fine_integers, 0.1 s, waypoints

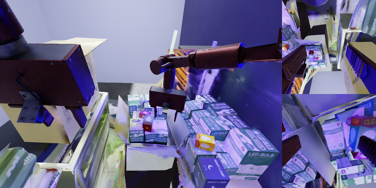R 670 -127 332, 6 -2 -100, 31 95 0, 91. L 355 160 589, 26 -2 -97, 7 100 0, 68. Base. Camera 135 -1 781, 86 0 -51, -1 -100 0
66980,-12693,33207,4889,30357,-206,9132,35531,16049,58878,985,28794,-142,6757,0,0,0

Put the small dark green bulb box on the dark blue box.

66962,-12741,33111,4642,30430,-192,9170,35525,16041,58949,975,28791,-147,6818,57,192,201
